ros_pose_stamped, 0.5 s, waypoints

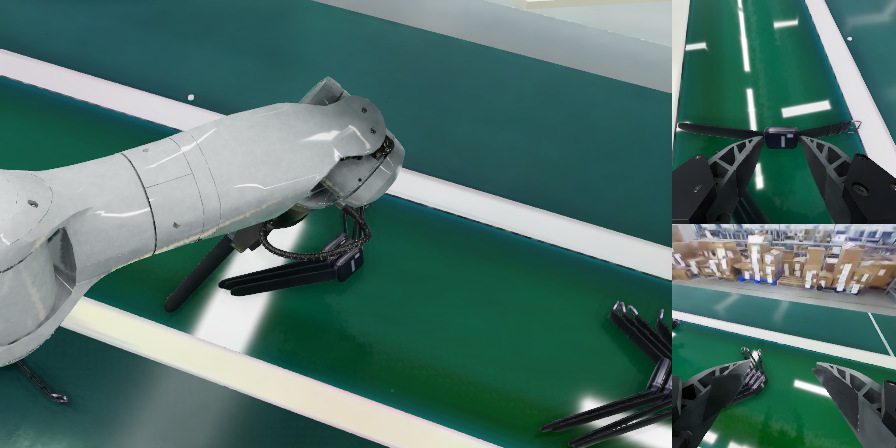R 466 -296 153, 80 22 -56, 26 -96 -1, 79. L 511 279 33, 9 47 -88, 98 -18 0, 42. Camera 96 15 784, 50 19 -85, 36 -93 0
right_pose: {position: {x: 0.4660, y: -0.2957, z: 0.1533}, orientation: {x: -0.876, y: -0.116, z: -0.463, w: 0.065}}
right_gripper: {position: 0.0788}
left_pose: {position: {x: 0.5107, y: 0.2794, z: 0.0326}, orientation: {x: -0.744, y: -0.620, z: -0.193, w: 0.158}}
left_gripper: {position: 0.0417}

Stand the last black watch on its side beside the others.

left_pose: {position: {x: 0.5094, y: 0.2769, z: 0.0341}, orientation: {x: -0.697, y: -0.566, z: -0.340, w: 0.279}}
left_gripper: {position: 0.0310}
